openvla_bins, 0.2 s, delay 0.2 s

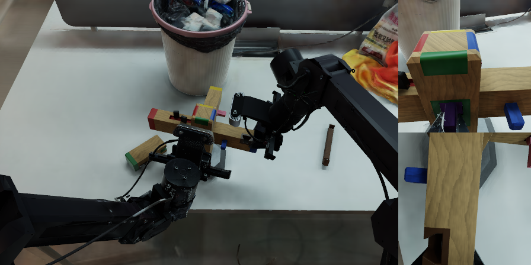R 128 17 699, -37 47 80, 25 -78 57, 32. L -2 21 686, 25 -62 74, 97 22 -14, 9. Camera 716, 2 -58 -81

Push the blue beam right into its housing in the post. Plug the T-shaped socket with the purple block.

128 128 128 128 127 127 52 128 128 128 128 128 128 104
